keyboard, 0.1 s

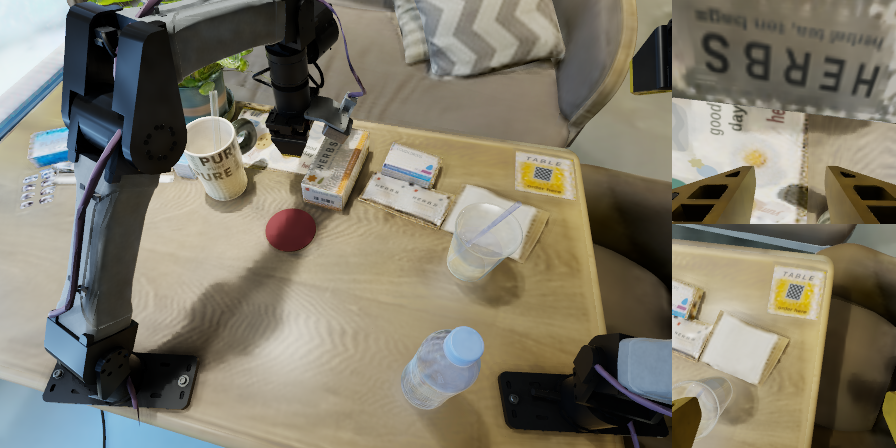R 370 251 331, 2 89 45, 100 2 -7, 94. L -75 482 486, 0 100 0, -20 0 -98, 35. Camera 551, -1 84 54, 100 2 0

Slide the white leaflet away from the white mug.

L> x1
